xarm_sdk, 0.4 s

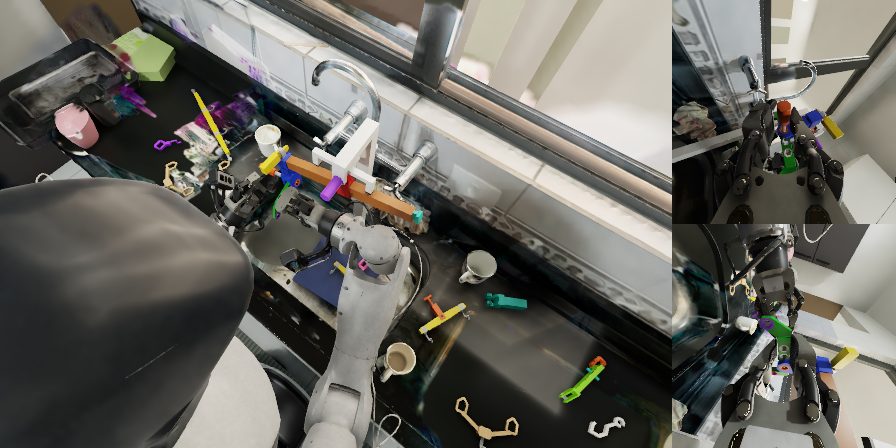R 401 170 229, -8 98 -18, -26 15 95, 18. L 434 254 225, 89 -11 45, -43 13 89, 16. Camera 149 -174 931, 35 28 -89, 62 -78 0
right.set_servo_cartesian([400.9, 170.2, 229.3, 100.6, 14.1, -172.5])
right.set_gripper_position(124)
left.set_servo_cartesian([433.9, 253.7, 224.8, 63.3, 3.7, 81.3])
left.set_gripper_position(116)

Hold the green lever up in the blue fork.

right.set_servo_cartesian([400.9, 170.1, 229.3, 100.5, 14.1, -172.5])
right.set_gripper_position(0)
left.set_servo_cartesian([434.2, 249.8, 225.7, 63.3, 3.7, 81.1])
left.set_gripper_position(0)
